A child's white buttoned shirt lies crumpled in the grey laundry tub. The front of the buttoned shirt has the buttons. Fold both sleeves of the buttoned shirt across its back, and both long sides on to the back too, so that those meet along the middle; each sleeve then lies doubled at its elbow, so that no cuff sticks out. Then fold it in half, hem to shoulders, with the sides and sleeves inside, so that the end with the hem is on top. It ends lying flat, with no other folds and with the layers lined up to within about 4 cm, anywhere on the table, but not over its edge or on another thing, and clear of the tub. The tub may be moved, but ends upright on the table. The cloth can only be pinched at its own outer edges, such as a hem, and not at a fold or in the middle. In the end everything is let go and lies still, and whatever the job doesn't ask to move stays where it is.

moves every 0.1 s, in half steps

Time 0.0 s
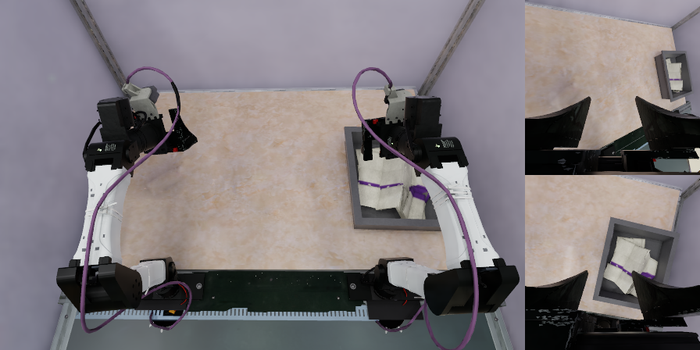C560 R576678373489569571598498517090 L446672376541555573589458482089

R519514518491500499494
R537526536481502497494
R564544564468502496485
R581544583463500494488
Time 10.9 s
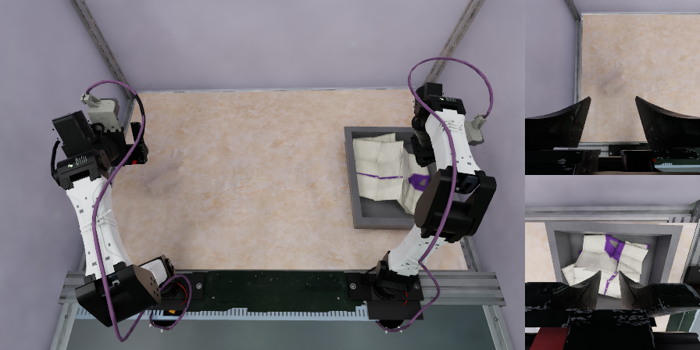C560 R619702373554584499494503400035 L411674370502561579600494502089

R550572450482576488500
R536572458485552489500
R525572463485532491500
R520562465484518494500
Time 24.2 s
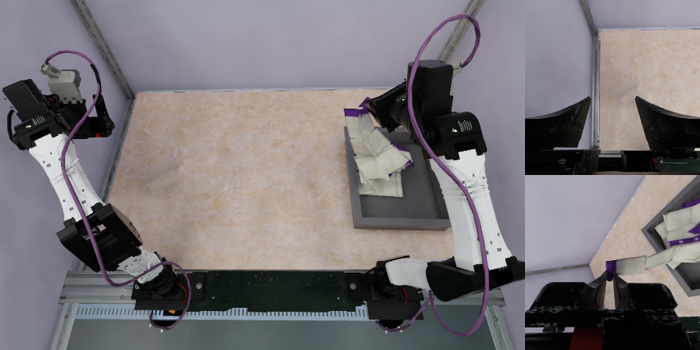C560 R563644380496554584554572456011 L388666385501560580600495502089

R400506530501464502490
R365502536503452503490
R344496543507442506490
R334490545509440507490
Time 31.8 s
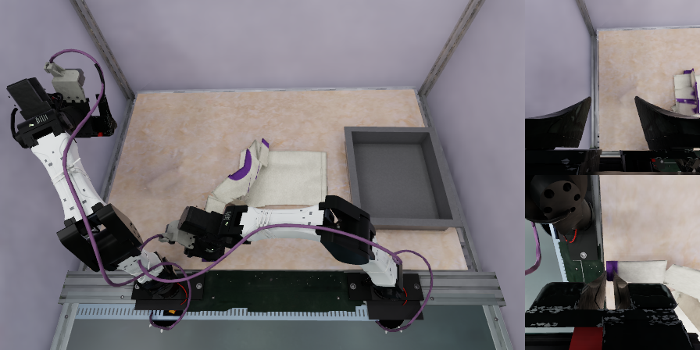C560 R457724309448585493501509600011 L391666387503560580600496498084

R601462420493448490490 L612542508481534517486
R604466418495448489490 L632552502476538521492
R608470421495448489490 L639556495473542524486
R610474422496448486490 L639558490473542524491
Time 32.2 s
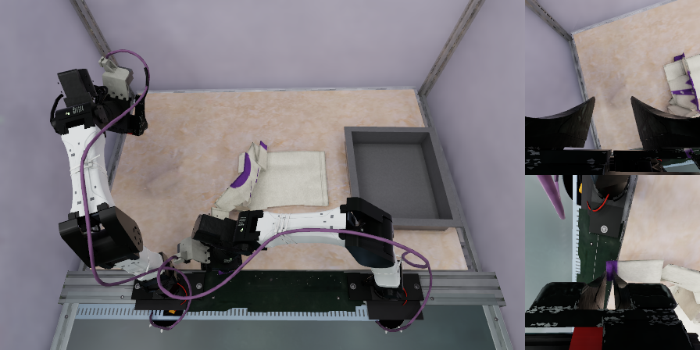C560 R471721300455587482479510597011 L413672392516567572597504475068

R603478430496452486490 L633560486472540527486
R592480436497458488490 L630566488471540528491
R575484451496468491490 L628574493468540527486
R561486461496476491490 L625578497466540528491
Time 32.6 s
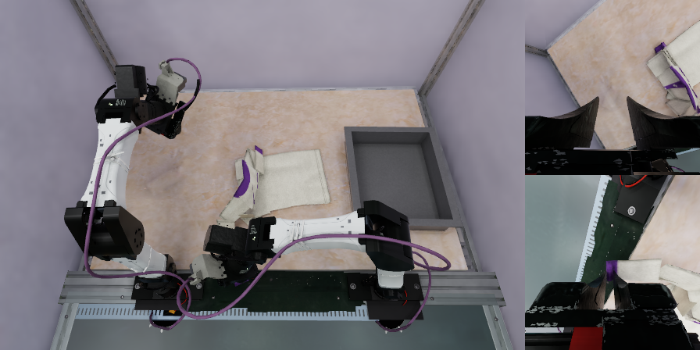C560 R481720293462589475463510592011 L438680393524577560587510451052

R543486473495484493490 L608564499471536528486
R534488479495488493490 L595544498476532525491
R531490480493490494490 L565526494483524520494
R529490481493492494490 L542520491486516517500
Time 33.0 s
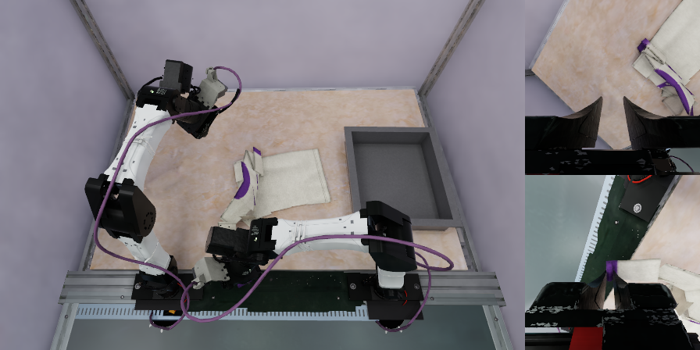C560 R482719292464590474460510591011 L454687395526584548576512436041

R526488480494494496490 L513514486490510513500
R527488482494494496490 L499508483491504510500
R523488483494496496490 L493504483494502507500
R514492487497496497490 L494504485494502507500
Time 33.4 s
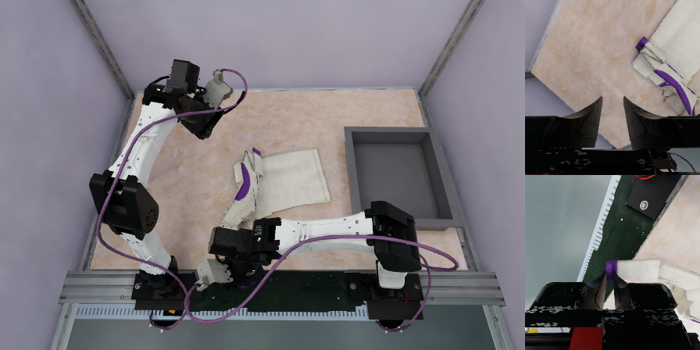C560 R485718290465589472458512590011 L456688395525586545574513434041

R508498492 L494504487494502507500
R503502497 L496504486495502504500
L497504488495502504500
L498502490
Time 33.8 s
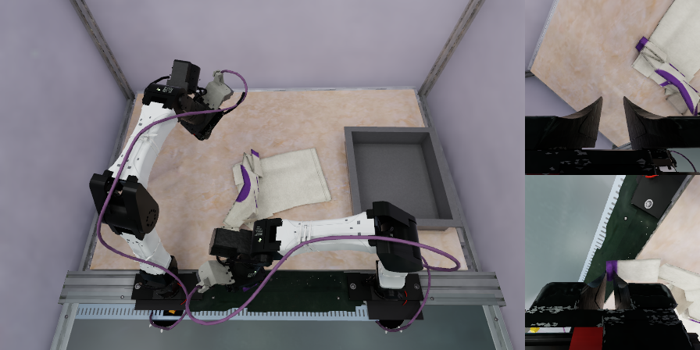C560 R486718289466590471457513590011 L456688394524587544574514434041

R497502503 L499502494
R497502503
R496502502
hold
R497502503
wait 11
L528514510496516500500
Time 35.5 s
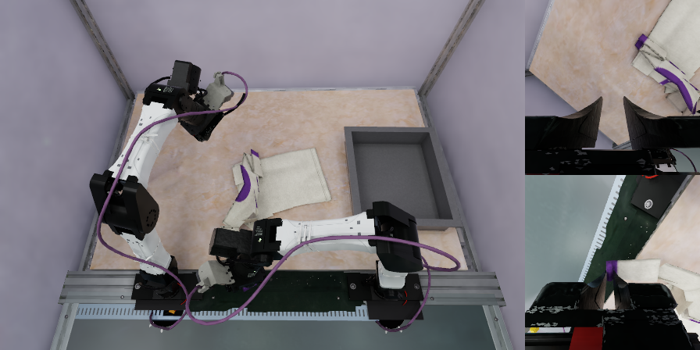C560 R486718289466590471457513589011 L455689393523588543573514433041

L556532519489532500500
L600558531481554502500
L627584528471572504500
L634598523467578503493
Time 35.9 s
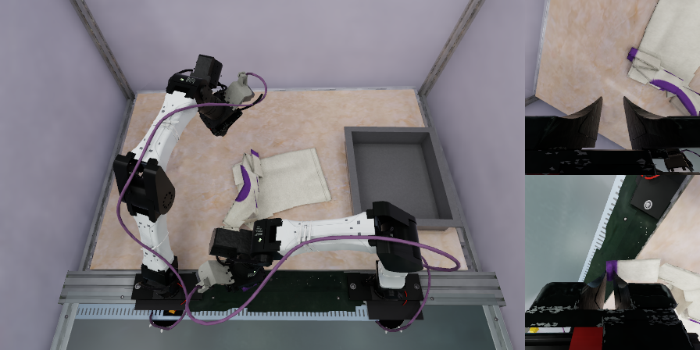C560 R485718289466589471457513589011 L467694400529589535559512420041

L627600513467578503493
L598596499481562497495
L573594488494550492500
L543584479488532497500
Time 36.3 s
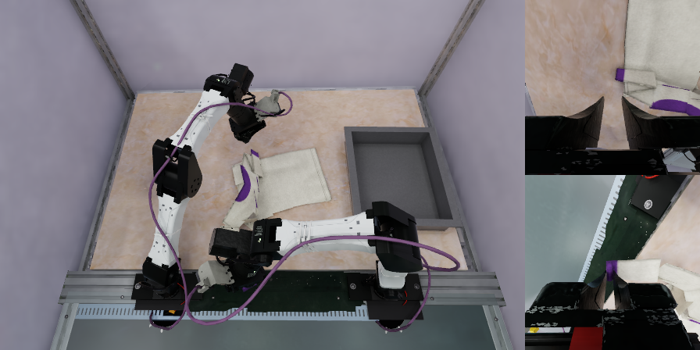C560 R485718289466590471457513589011 L485711405535593514529503404034

L537564499485518500500
L532532513490510498500
L522540499487506499500
L503538471482504503500
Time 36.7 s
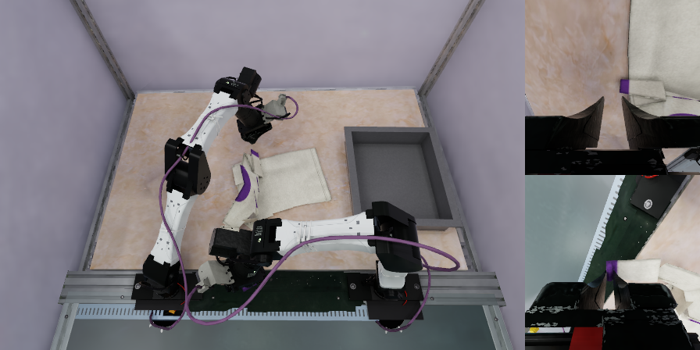C560 R485718289466590471457513590011 L490719408536593511523502403034

L498522470486504502500
L500516474487504499500
L500516474487504499500
L500516474487504499500
L498516475487504499500
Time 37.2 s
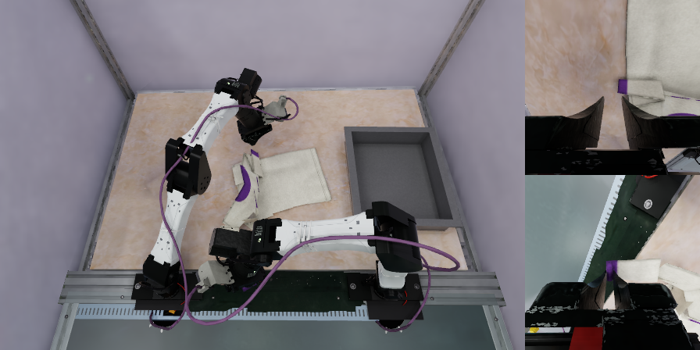C560 R485718289466590471457513590011 L491719407536593509522501403034

L499514477489502500500
L497514482492502501500
L496512486494500501500
L499502494
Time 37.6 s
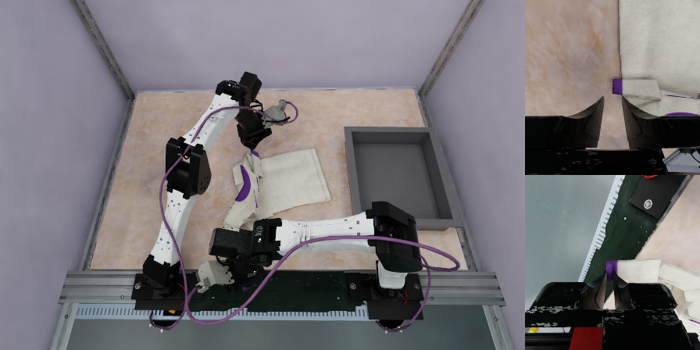C560 R485718289466590471457513590011 L490722405536593504522496402034

L500494500
L502490504
L500490504
L500490504
L500490504
L502490504
L500490504
L500492504
L502492504
L502492504
L500492504
L502492504
L502492504
L502492504
L502492504
L504506505499502494500
L506520504496502491500
L505532502495502489500
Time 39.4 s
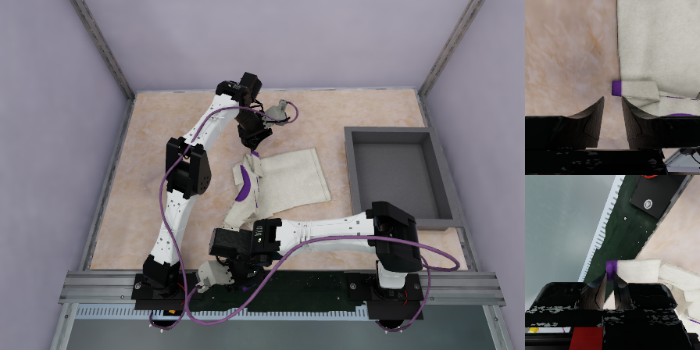C560 R485718289466590471457513590011 L491722404538592503521495402034

L506546498493504490500
L496554495493504494500
L491546499498502494500
L489536505
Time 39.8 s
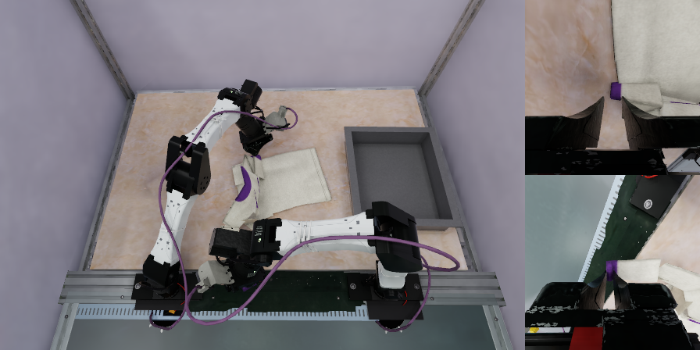C560 R485718289466590471457513590011 L492730402540592499520491402034

L489528505
L492514508
L494510507
L493508503
